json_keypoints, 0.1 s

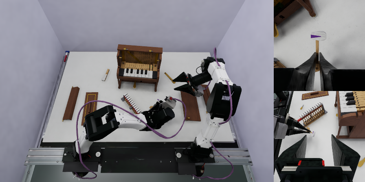R 344 -206 197, -8 77 -64, 99 -2 -15, 59. L 275 -103 82, 89 -22 -41, -40 -80 -45, 5. Camera -159 19 971, 51 -1 -86, 1 -100 1
{"right": {"points": [353.4, -297.9, 273.9, 304.8, -205.3, 203.1, 382.6, -206.8, 191.5]}, "left": {"points": [168.3, -77.3, 131.5, 269.7, -113.1, 76.7, 279.5, -93.6, 87.7]}}

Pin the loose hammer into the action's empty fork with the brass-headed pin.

{"right": {"points": [358.8, -281.7, 277.8, 315.5, -173.0, 230.4, 390.5, -181.2, 208.2]}, "left": {"points": [184.2, -67.7, 157.2, 292.6, -111.1, 127.7, 299.8, -95.1, 137.4]}}
